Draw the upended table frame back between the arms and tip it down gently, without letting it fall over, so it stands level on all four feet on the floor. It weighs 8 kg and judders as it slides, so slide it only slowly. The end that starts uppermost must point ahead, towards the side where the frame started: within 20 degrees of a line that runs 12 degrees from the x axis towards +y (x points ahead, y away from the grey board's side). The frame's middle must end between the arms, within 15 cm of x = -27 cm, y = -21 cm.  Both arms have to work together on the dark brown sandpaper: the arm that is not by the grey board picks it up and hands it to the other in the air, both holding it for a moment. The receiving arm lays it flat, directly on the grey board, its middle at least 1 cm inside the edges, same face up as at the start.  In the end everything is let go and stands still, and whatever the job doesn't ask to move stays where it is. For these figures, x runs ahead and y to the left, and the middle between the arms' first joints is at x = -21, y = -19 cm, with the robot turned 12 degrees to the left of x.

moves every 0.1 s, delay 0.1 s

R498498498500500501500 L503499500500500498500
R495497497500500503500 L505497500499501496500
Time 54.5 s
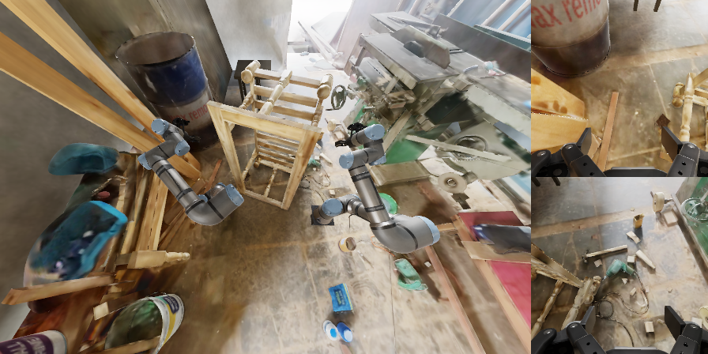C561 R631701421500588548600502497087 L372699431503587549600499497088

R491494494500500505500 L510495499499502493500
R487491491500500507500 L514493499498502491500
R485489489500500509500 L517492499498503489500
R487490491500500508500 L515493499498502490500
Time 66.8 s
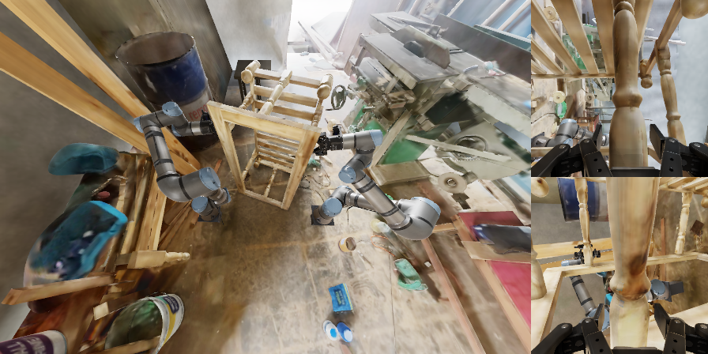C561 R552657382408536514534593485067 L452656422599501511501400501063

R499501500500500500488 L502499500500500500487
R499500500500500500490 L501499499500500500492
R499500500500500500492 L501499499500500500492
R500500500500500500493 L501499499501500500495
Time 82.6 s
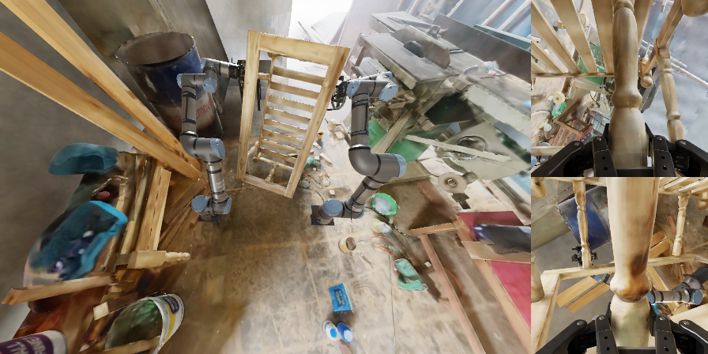C561 R586635466403524502520583448044 L487631506597523506518411541043

R500485496 L501488494
R500485496501499502490 L501488494
R500484496 L501487494501499499490
R501483496 L501487493
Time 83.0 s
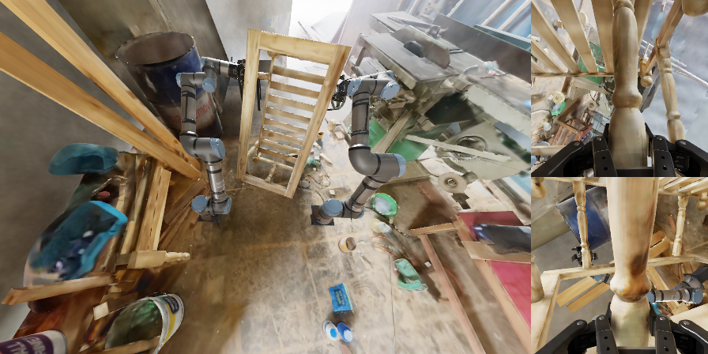C561 R587633466403524501520583448044 L487629505597523506518411541043

R501483495 L501486492
R501482494 L501485489
R501484492 L501486486
R502486491501499501490 L501488484501499500490
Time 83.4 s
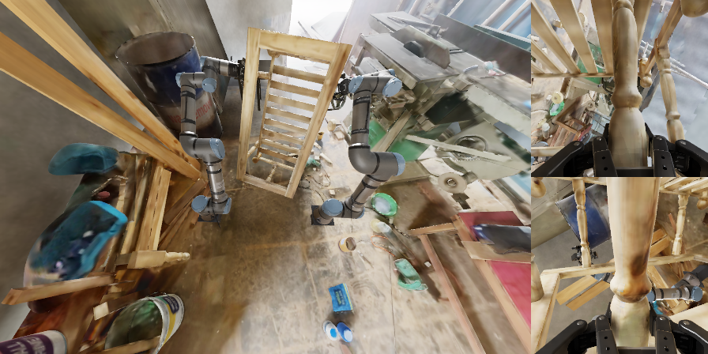C561 R587631465403524500520583448044 L487627504597523507518411542043

R502488490 L501490482
R503489489 L501491480500498500490
R502490490 L501493483
R502491490501499501490 L501493483
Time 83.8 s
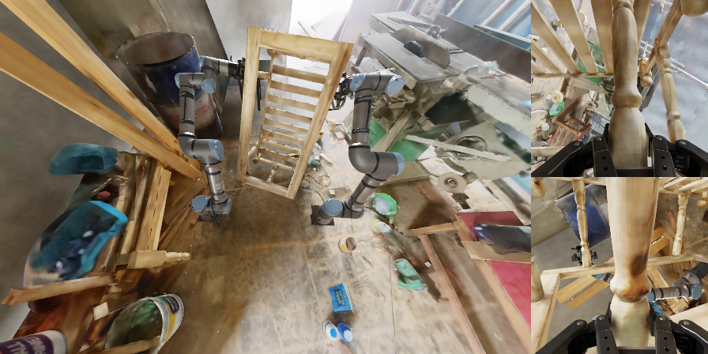C561 R587630463403524500521582447044 L488626501597523508518411542043

R502491491 L501493484
R502491491 L501493484
R501492492502499502490 L501494486
R501492492 L501494486501499499490
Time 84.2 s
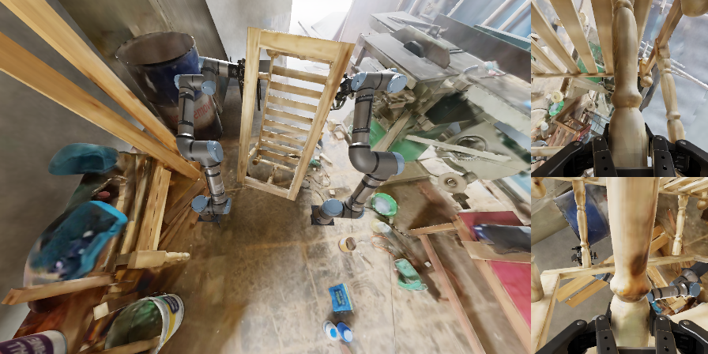C561 R588629461403524498521582447044 L488625498597523509517411542043

R501493493 L501494487
R501493493 L500495487
R501492494501499501490 L500495488
R501492494 L500495488
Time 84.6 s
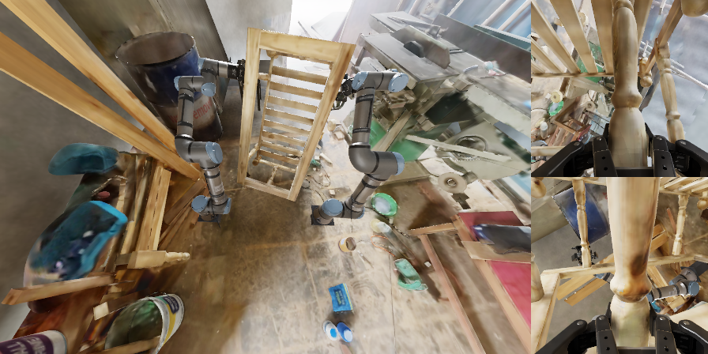C561 R588630459403524498521583448044 L488625495597523510517411542043

R500492494 L500494489
R500493495 L500495490501499500490
R500494495 L500495491
R500494496 L500495491
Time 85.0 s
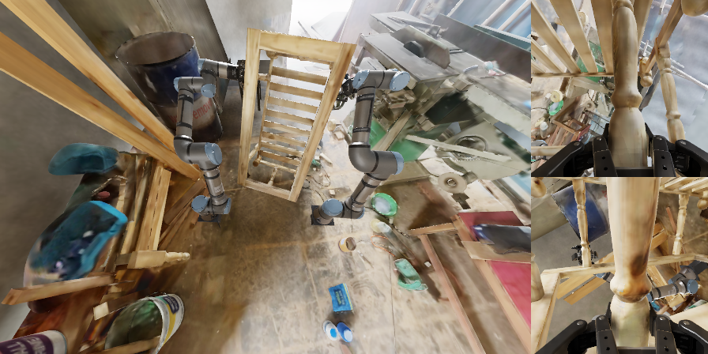C561 R589629458403524497522582448044 L488625493597523510517411543043

R500494496 L501495492
R500493495 L501495492
R500493495 L501495492
R500492495 L501495492
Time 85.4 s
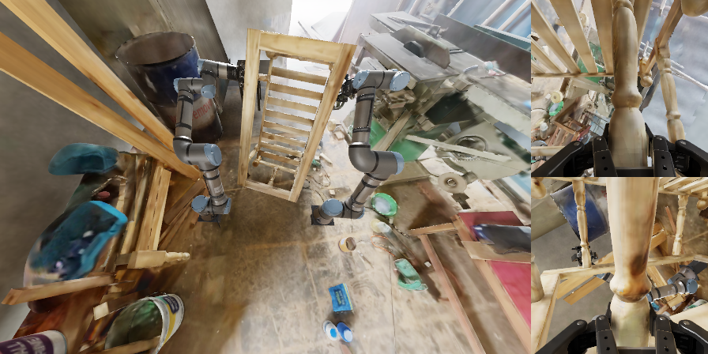C561 R589629458403524496522582448044 L488625492597523511517411543043

R500493495 L501495492
R500493495 L501495492
R500493495 L501495492
R500492495 L501495492
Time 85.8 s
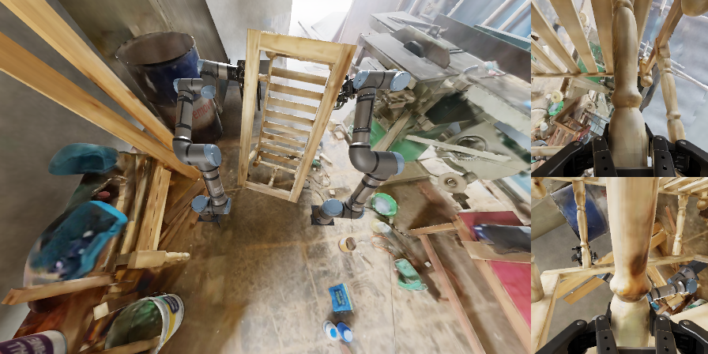C561 R589629457403524496522582448044 L488625491597523511517411543043

R500492495502500501490 L500495492501499499490
R500492495 L500495492
R500492496 L500494493
R500493497 L500495494
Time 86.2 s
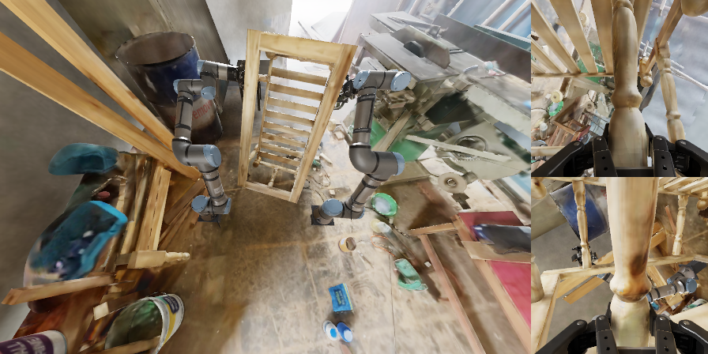C561 R589629456403524496522582448044 L488625490597523511516411543043

R500493498 L500495495
R500494499 L500495496
R499494499 L500495497
R499494499 L500495497
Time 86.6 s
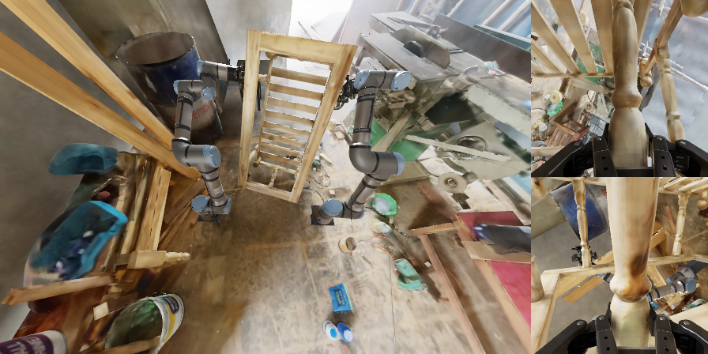C561 R589629456403524496523583448044 L488625490597523512516411542043

R499494499 L500495497
R499494499 L500495497
R499493499 L500495497
R499493499 L500495497
R499492498 L500495497
R499492498 L500495497
R499492498 L500495497
R499492498 L500495497
R499493498 L500495495
R500493497 L500495494
R500493495501500502490 L500495491
R500493493 L500495488
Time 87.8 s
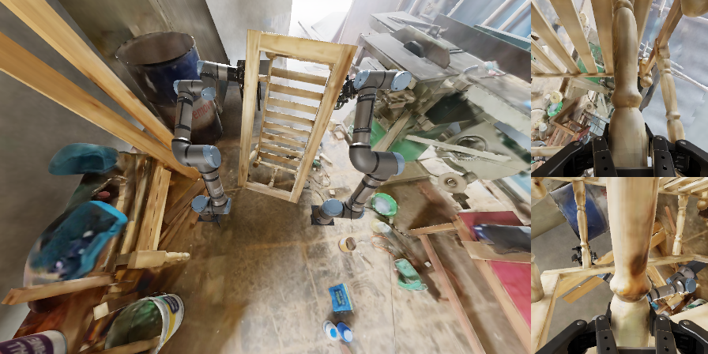C561 R589629456403524496523582448044 L488625490597523512516411543043

R501493490501499502490 L500495484500499500490
R501493488 L500495481
R501493486501499501490 L500495477
R501494485501498501490 L500496475500498500490
